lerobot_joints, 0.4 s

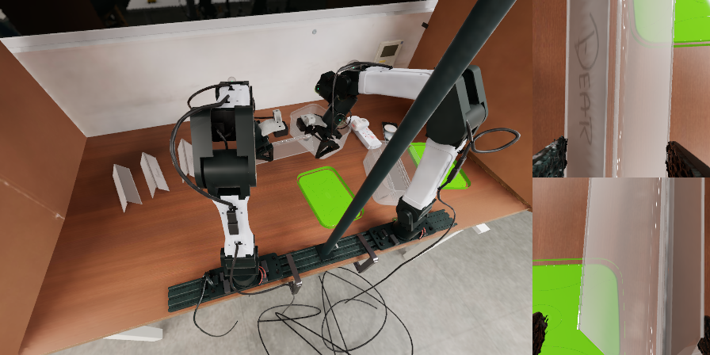R joints 19 102 84 -65 -26 -70, 311 -62 148, -5 45 -89, 100 3 -4, 90. L joints -13 101 83 -65 26 74, 321 96 154, 0 -46 -89, -100 -1 1, 57. Camera -168 234 667, 59 -16 -79, -26 -96 0
{"right_j1.pos": 19.0, "right_j2.pos": 102.3, "right_j3.pos": 83.7, "right_j4.pos": -64.9, "right_j5.pos": -25.7, "right_j6.pos": -70.3, "right_grip.pos": 100, "left_j1.pos": -13.4, "left_j2.pos": 101.0, "left_j3.pos": 82.6, "left_j4.pos": -65.0, "left_j5.pos": 26.3, "left_j6.pos": 74.4, "left_grip.pos": 63}

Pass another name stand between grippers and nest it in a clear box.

{"right_j1.pos": 22.4, "right_j2.pos": 103.8, "right_j3.pos": 86.0, "right_j4.pos": -62.7, "right_j5.pos": -23.5, "right_j6.pos": -64.9, "right_grip.pos": 89, "left_j1.pos": -13.4, "left_j2.pos": 101.0, "left_j3.pos": 82.6, "left_j4.pos": -65.0, "left_j5.pos": 26.3, "left_j6.pos": 74.4, "left_grip.pos": 59}
